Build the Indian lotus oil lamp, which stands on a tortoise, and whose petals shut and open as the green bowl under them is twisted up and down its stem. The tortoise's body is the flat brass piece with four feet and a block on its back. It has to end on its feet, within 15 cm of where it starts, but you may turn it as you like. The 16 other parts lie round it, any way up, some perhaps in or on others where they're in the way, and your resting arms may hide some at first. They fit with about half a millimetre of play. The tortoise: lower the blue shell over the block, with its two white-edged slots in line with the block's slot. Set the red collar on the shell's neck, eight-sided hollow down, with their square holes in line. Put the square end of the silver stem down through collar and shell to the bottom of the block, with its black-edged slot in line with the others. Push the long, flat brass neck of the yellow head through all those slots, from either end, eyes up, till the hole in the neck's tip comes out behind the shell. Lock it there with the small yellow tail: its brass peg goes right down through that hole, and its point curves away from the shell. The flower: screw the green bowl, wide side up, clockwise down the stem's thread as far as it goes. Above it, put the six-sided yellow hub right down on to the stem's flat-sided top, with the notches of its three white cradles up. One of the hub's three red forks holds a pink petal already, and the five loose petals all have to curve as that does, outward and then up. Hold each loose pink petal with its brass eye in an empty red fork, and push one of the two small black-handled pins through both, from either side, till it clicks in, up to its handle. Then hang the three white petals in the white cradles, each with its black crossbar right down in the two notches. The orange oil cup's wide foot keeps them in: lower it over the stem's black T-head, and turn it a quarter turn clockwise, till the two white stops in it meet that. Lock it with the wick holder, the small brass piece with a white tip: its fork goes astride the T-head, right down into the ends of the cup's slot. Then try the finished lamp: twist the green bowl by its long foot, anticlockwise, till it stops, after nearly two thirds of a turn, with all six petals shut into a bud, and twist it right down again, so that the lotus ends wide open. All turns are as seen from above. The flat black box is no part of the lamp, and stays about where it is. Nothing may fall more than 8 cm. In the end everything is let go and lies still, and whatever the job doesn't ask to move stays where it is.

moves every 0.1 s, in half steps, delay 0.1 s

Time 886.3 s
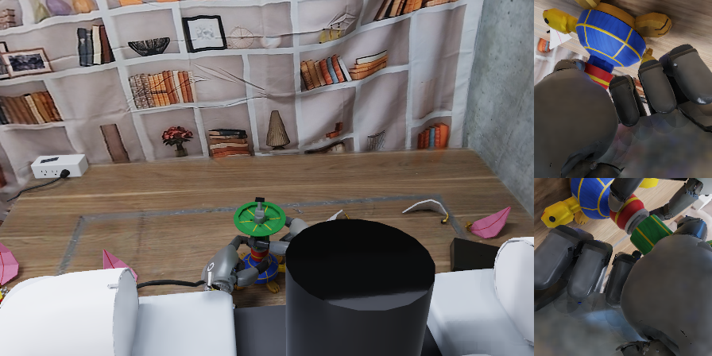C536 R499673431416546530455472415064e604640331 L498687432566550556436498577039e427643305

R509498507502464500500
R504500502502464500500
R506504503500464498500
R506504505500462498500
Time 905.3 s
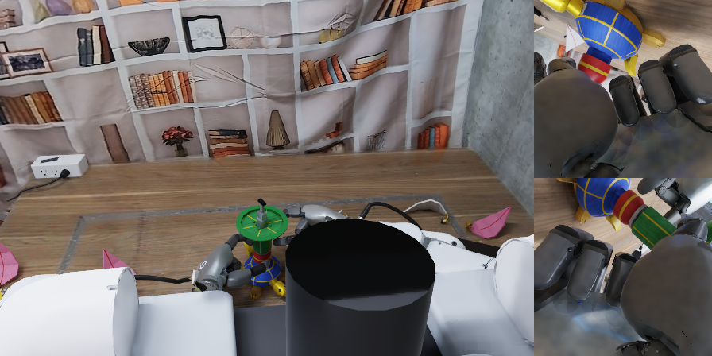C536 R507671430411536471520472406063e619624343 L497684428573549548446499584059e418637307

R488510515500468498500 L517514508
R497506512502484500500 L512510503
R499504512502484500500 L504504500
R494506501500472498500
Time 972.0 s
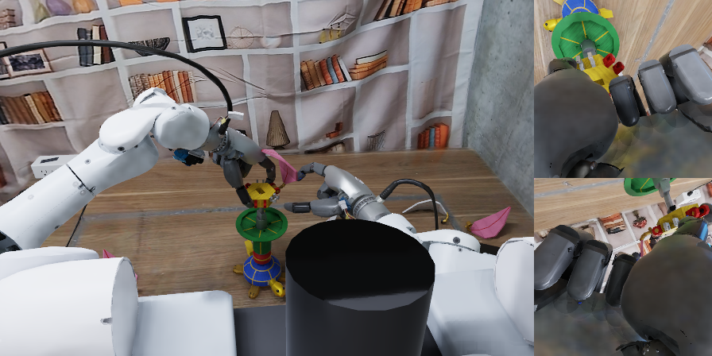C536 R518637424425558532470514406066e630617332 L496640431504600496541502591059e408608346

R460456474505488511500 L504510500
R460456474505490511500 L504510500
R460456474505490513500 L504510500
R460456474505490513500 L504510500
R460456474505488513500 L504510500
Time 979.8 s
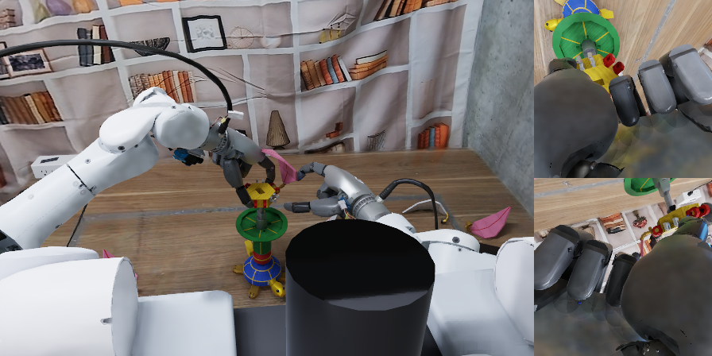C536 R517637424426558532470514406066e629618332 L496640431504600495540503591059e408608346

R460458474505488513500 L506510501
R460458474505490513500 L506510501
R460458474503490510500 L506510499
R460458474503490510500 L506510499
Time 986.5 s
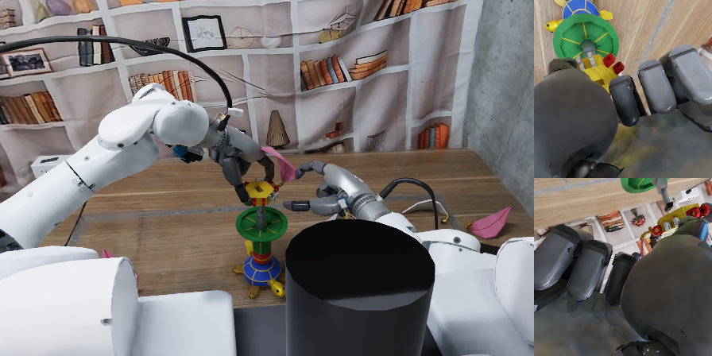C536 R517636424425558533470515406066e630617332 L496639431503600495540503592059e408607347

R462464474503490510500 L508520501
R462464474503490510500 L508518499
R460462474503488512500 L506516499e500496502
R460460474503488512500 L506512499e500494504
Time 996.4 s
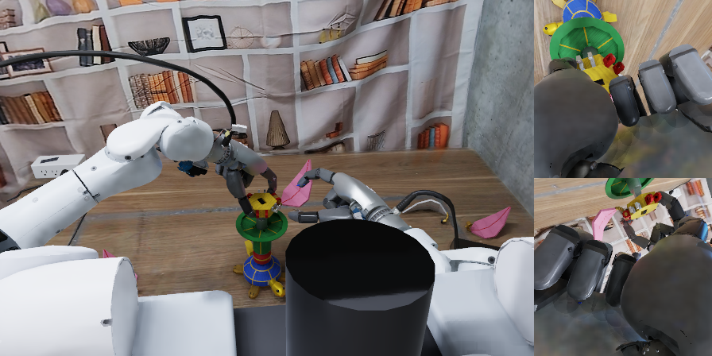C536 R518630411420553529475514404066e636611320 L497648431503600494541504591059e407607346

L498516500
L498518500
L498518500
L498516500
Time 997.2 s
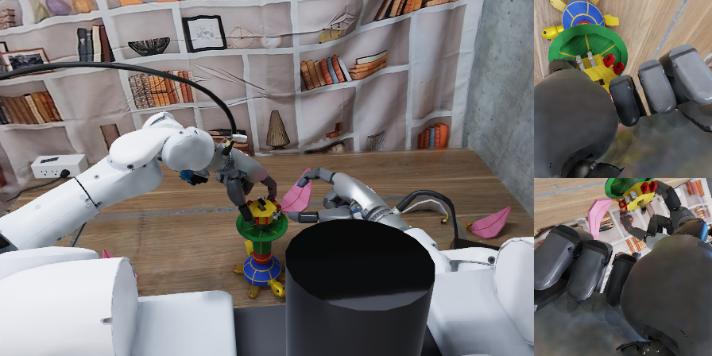C536 R518630411420553529475514404066e636611320 L497652431503600494541504591059e407609345

L498514498
L500512498
L500508498
L500506498
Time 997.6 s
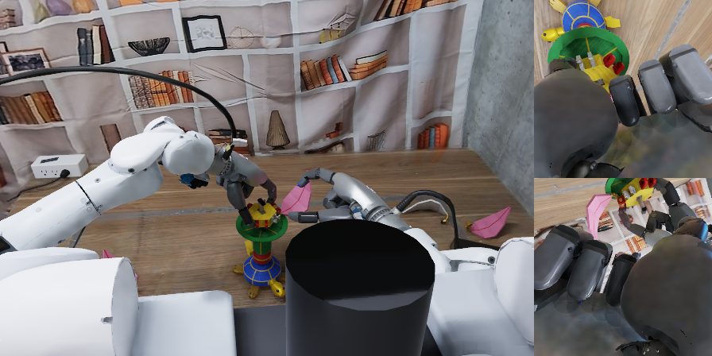C536 R518630411420553529475514404066e636611320 L497654431503600494541504591059e408609345

L500506500
L500506500
L500504498
L500504498
L500504498
L500500500
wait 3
L500500500500500500527
L500498500500500500527
L500484502500500500523
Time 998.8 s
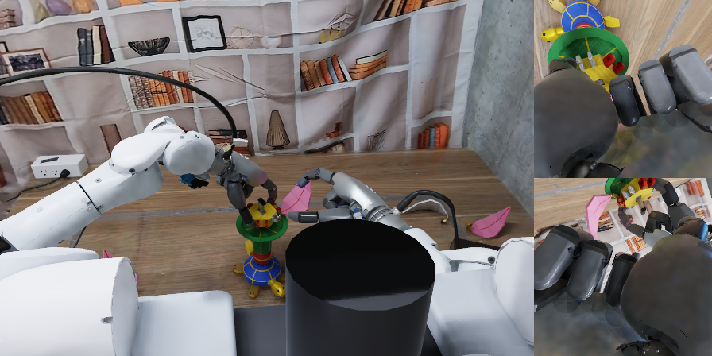C536 R518630411420553529475514404066e636611320 L497654431503600494541504591068e408609345

L500470504500500500505
L501456508
L501448508
L501440506
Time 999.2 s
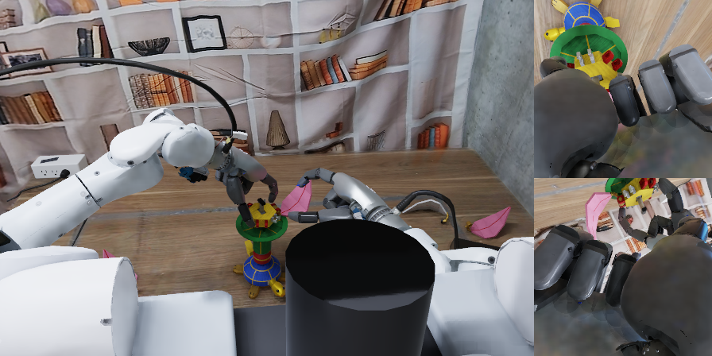C536 R518630411420553529475514404066e636611320 L497650431502600493541506591081e408608346

L499434506
L499452508
L501476508
L502492502
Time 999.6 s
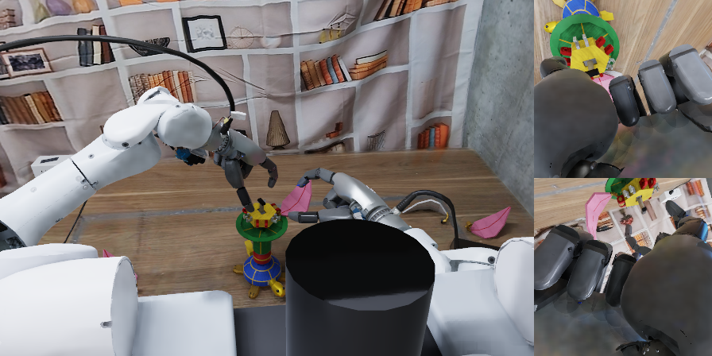C536 R518630411420553529475514404066e636611320 L496642432502600494541505591081e407605348

L502494500
L502494502
L502494502
L502496500
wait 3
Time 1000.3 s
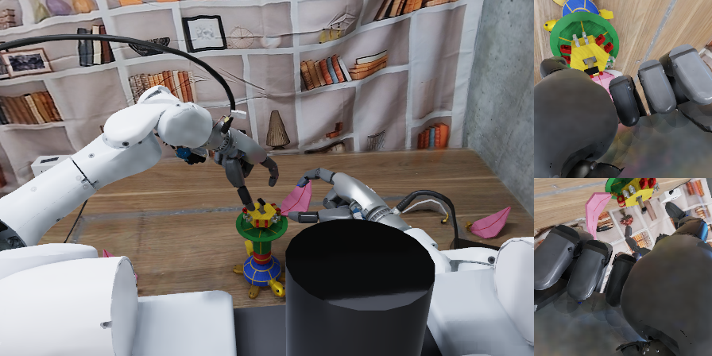C536 R518630411420553529475514404066e636610320 L497641432503600494541504591081e407605348

hold
R527510509500506498460
R554520520499512494460
R570526525497516492486
R546514519498512496500e503500470
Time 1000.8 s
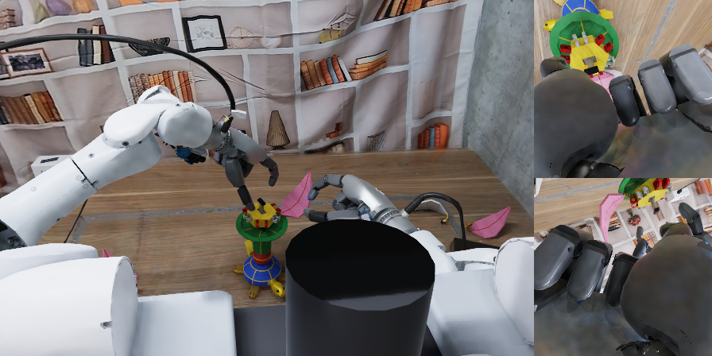C536 R525633412423555532470513406024e637608318 L497641432503600494541504591081e407605348

R546514519498510496500e500510462
R560520522496514496500
R572524527499516494500
R547514517500510496500
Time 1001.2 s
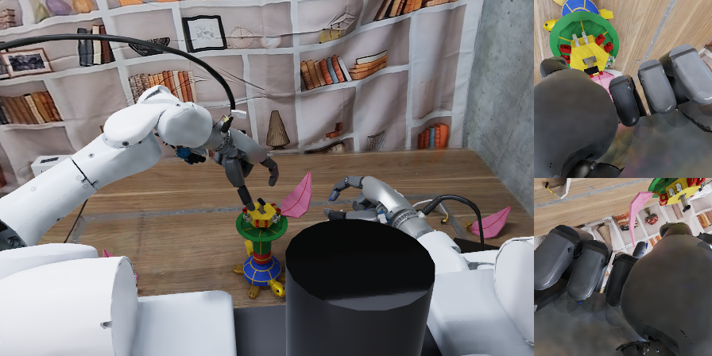C536 R535636416428558538463513408024e638607312 L497641432503600494541504591081e407605348

R549516517498512496500e497508472
R558518522496514498500e495512465
R570526525494516497500
R549516517498512496500
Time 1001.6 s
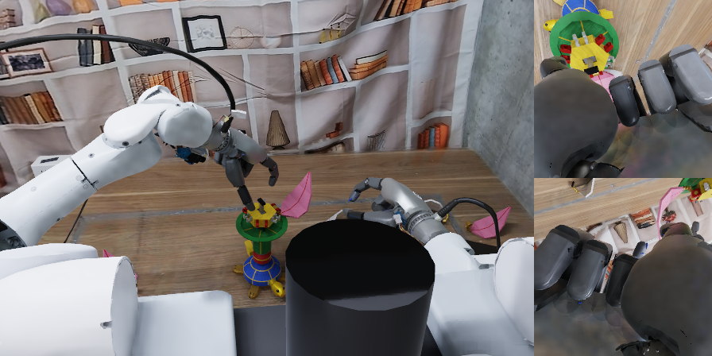C536 R546640420433560543455512412024e638607306 L497641432503600494541504591081e407605348

R549514517498512498500
R558518520496514498500
R570524525496516498500
R547516517498512498500
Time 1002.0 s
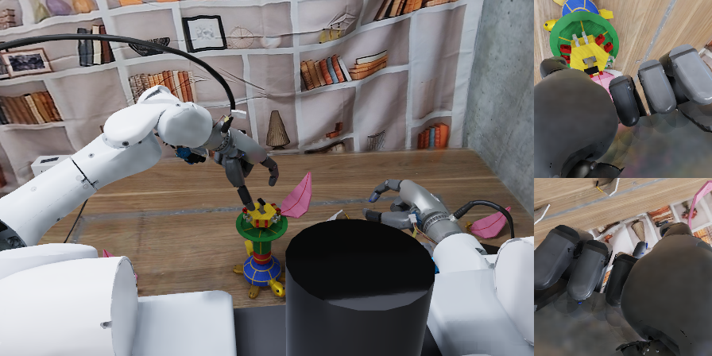C536 R556643423438562548447512416024e637607303 L497641432503600494541504591081e407605348

R547518515496512500500
R556522520496514500500
R570526525496518498500
R547518515498512498500
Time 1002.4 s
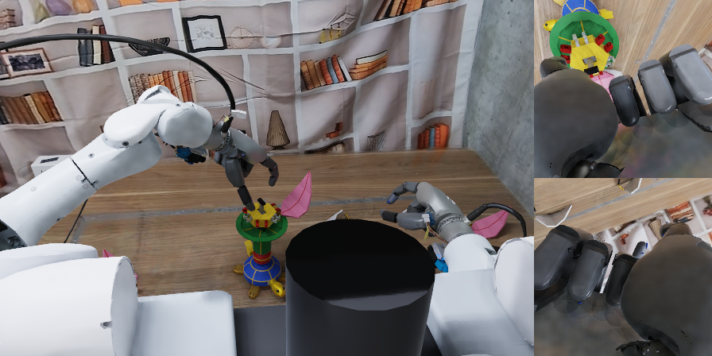C536 R567647427443564551440510421024e637609301 L497641432503600494541504591081e407605348

R547512517498510500500
R558516522498514502500
R574522528496518502500
R546514519496512500500
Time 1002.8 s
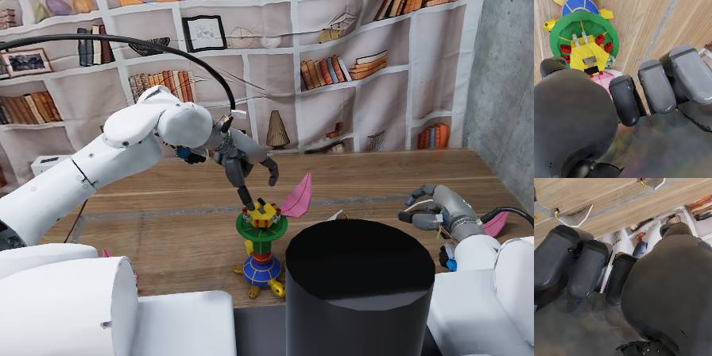C536 R577651430447565555433508426024e636610299 L497641432503600494541504591081e407605348

R546510519498512500500
R556516522498514502500
R572522525496518502500
R548512519498512502500
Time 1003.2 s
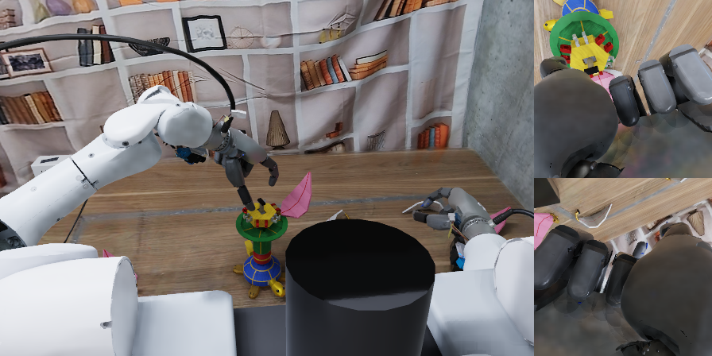C536 R588654434452566558426505433024e635612299 L497641432503600494541504591081e407605348

R546510519498512502500
R556516522498514504500
R570520525498518504500
R547514517498512502500
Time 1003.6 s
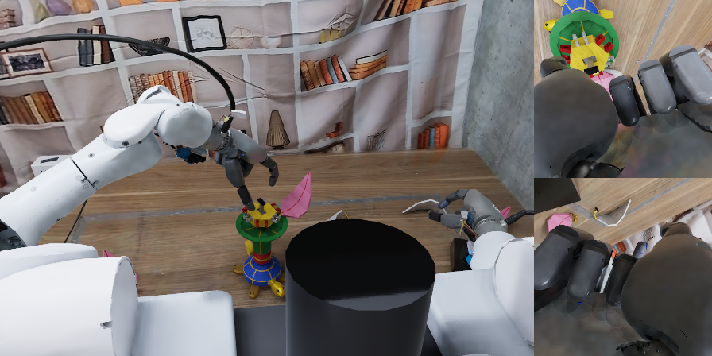C536 R598658437456566561420502440024e633615300 L497641432503600494541504591081e407605348

R547514517498512502500
R556522522495514506500
R570528523495518506500
R545516517498512504500e489518507
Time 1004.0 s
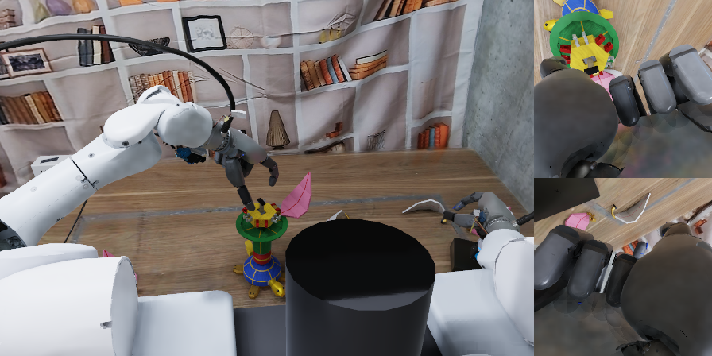C536 R609662441460567563415498448024e632617301 L497641432503600494541504591081e407605348

R543516516498510504500
R554520520495514506500
R570526523495518506500
R543514516498512504500
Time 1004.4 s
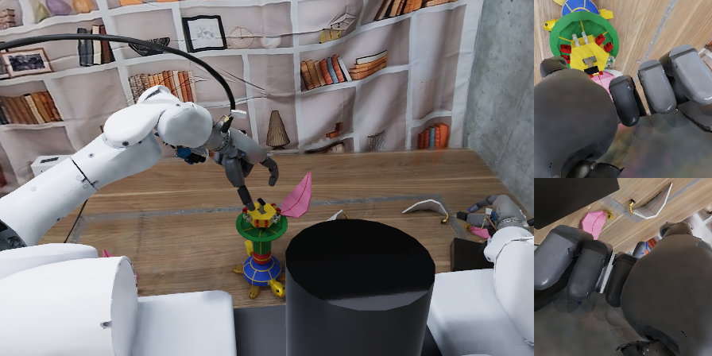C536 R619665444464567565410494456024e630621303 L497641432503600494541504591081e407605348

R543516516497510506500
R554520522497514508500
R570524525495518508500
R545514517497510506500
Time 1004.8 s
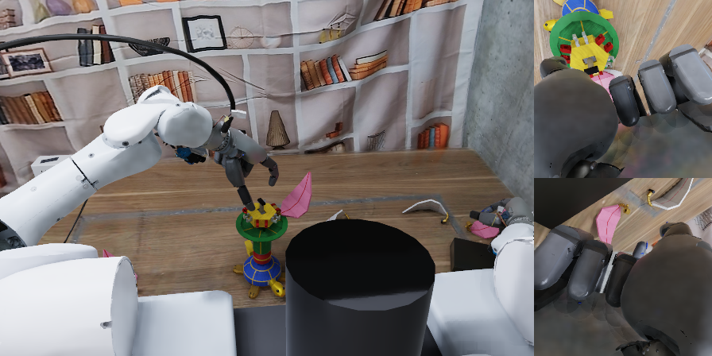C536 R629669448467567567407489465024e629623307 L497641432503600494541504591081e407605348

R545514517497510506500
R556520520495514510500
R570520525495518510500
R547512517497510506500
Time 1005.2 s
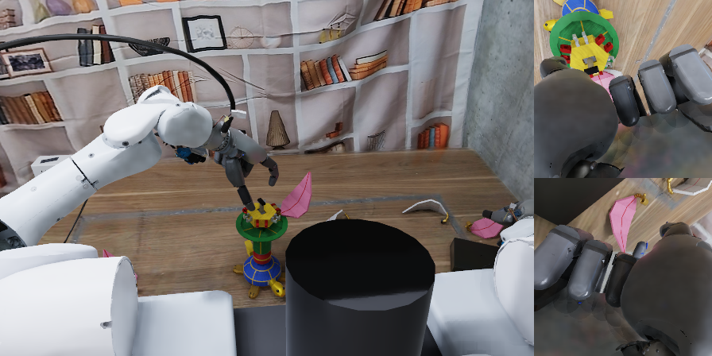C536 R640673451469567567405483473024e628624312 L497641432503600494541504591081e407605348

R545514517497510506500
R558518522497514510500
R566516525497516510500
R547514517497510508500
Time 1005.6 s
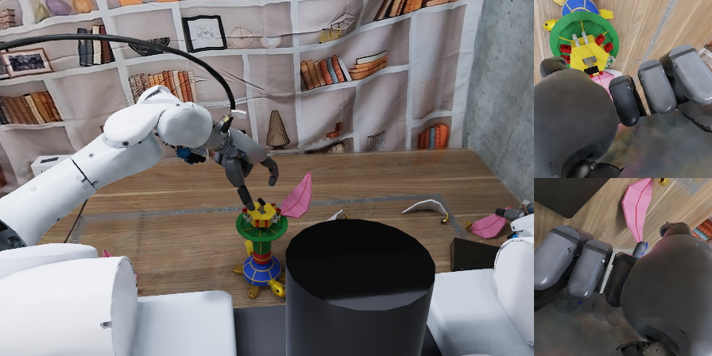C536 R650676455471567569404477482024e627625318 L497641432503600494541504591081e407605348

R539512512497508508500
R537512512497508506500
R537506512498508504500
R529506511498506504500
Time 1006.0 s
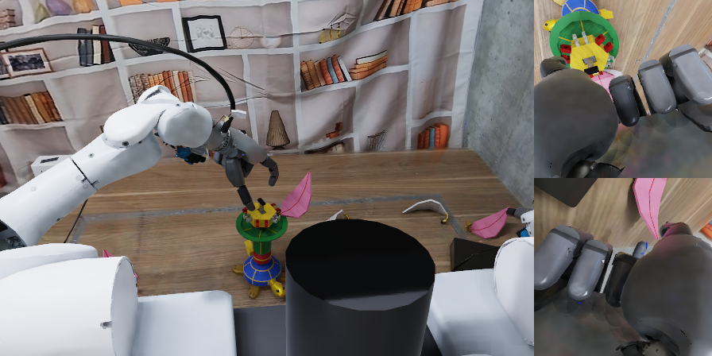C536 R658679457472567569405472488024e626625323 L497641432503600494541504591081e407605348

R525504509500506504500
R519504508
R515504508500504502500
R516504506498504504500
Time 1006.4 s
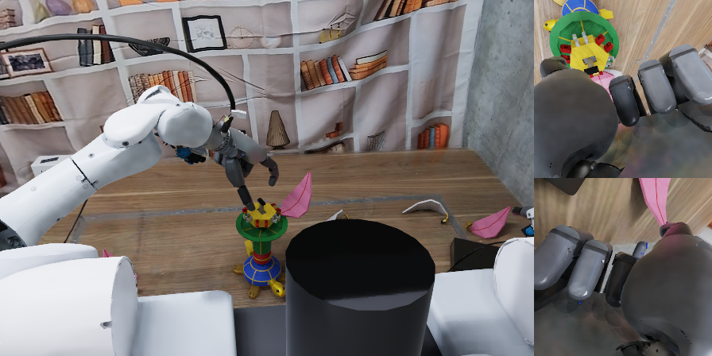C536 R662680459473567569405470492024e626624326 L497641432503600494541504591081e407605348

R516502506
R516504506
R512502503500502502500
R506500503
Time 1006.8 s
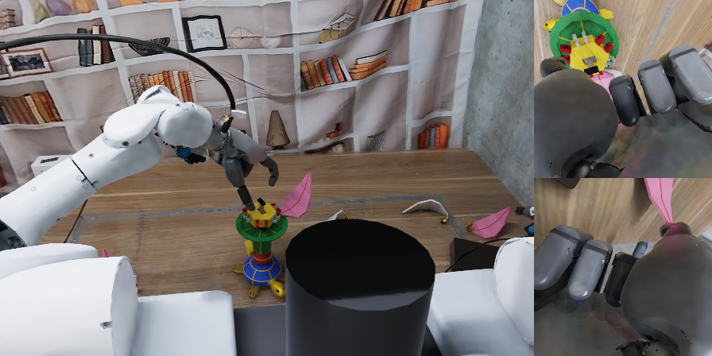C536 R665681459472567569406468493024e626624328 L497641432503600494541504591081e407605348

R504498502
hold
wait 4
R492514517
R482532534
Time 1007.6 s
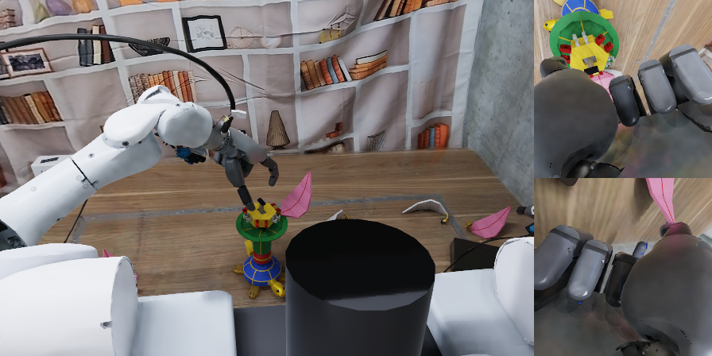C536 R665681460473567569406467494024e625624330 L497641432503600494541504591081e407605348

R476540536
R477538530498500498500
R486526523
R488520519
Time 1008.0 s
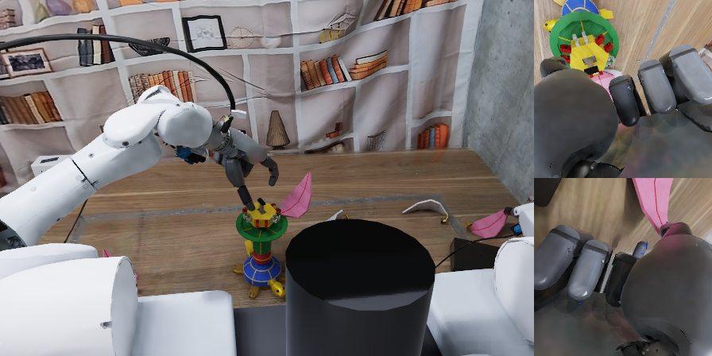C536 R662687467473567569405468494024e621626336 L497641432503600494541504591081e407605348

R493516513
R493516513
R491516513
R491516513
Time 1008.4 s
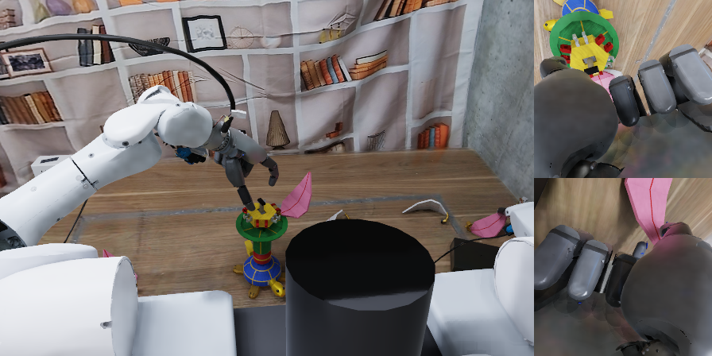C536 R661690470474567569405469494024e619626340 L497641432503600494541504591081e407605348

R491512507500498502476
R496506504500498502476
hold
hold
